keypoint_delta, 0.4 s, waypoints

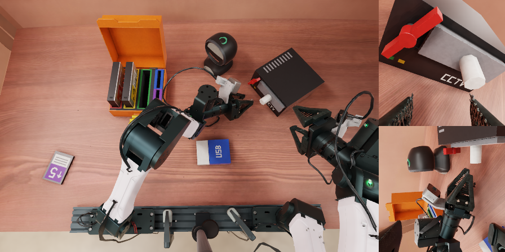R 272 575 203, -38 51 77, 23 86 -46, 72. L 183 732 333, 92 22 32, 39 -54 -75, 50. Camera 787, -2 95 31, 100 2 0

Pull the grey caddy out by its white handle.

R500500500499497503501504498 L511507493494422498537493420
